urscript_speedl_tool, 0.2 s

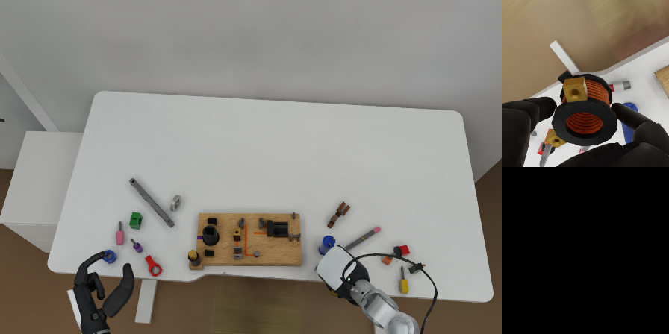R 217 1106 248, 20 97 15, -79 7 61, 57, tips -9 73 197, -14 149 199, -17 98 120, -37 101 116, -58 103 121. L -315 990 262, 40 -2 92, -91 -15 39, 50, tips -6 70 202, -4 135 206, 5 92 124, 26 97 121, 46 101 126. Camera 1193, 0 89 45, 100 0 0

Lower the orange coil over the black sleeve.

speedl(in_tool([0.068, 0.119, -0.058, -0.06, -0.05, -0.24]), a=5) # right
rq_move(228) # right
set_thumb([0.000, 0.000, 0.000]) # right
set_index([0.000, 0.000, 0.000]) # right
set_middle([0.000, 0.000, 0.000]) # right
set_ring([0.000, 0.000, 0.000]) # right
set_little([0.000, 0.000, 0.000]) # right
speedl(in_tool([0.000, 0.000, 0.000, 0.00, 0.00, 0.00]), a=5) # left
rq_move(134) # left
set_thumb([0.000, 0.000, 0.000]) # left
set_index([0.000, 0.000, 0.000]) # left
set_middle([0.000, 0.000, 0.000]) # left
set_ring([0.000, 0.000, 0.000]) # left
set_little([0.000, 0.000, 0.000]) # left
